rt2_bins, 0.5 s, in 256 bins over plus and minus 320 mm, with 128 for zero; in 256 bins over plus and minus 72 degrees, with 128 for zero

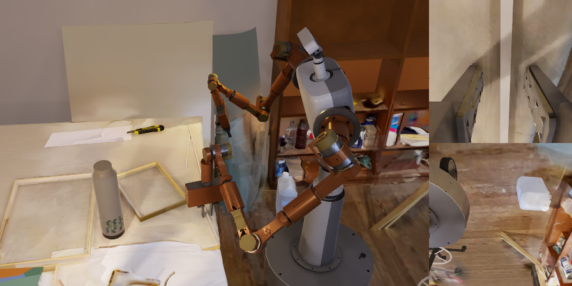R 436 -456 -97, -31 -1 -95, 1 -100 1, 84. L 576 296 12, 1 -1 -100, -97 -26 0, 22. Base. Camera 607 1621 1246, -4 -82 -56, -100 5 0

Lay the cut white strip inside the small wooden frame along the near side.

0 128 128 128 128 128 128 1 128 129 128 129 128 128 214 128 128 128
